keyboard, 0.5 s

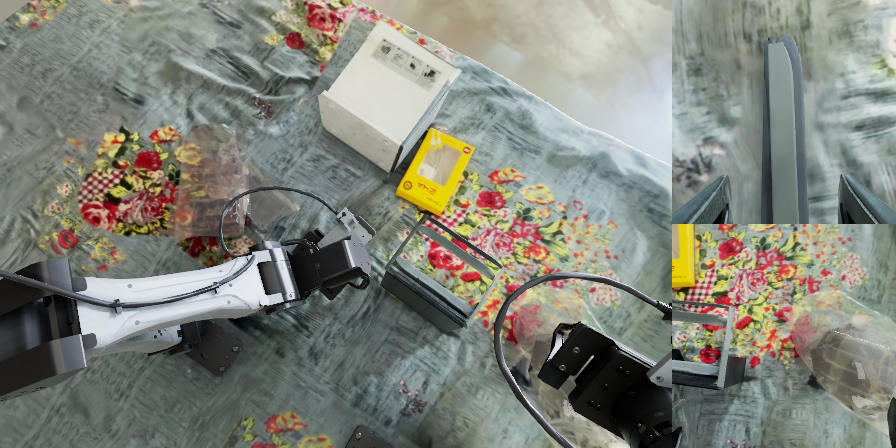R 279 432 -33, 24 87 42, 87 0 -50, 98. L 2 715 122, 32 88 35, 72 1 -69, 52. Camera 751, 0 97 24, 100 0 0

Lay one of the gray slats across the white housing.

L> d2 f15 w3 x1
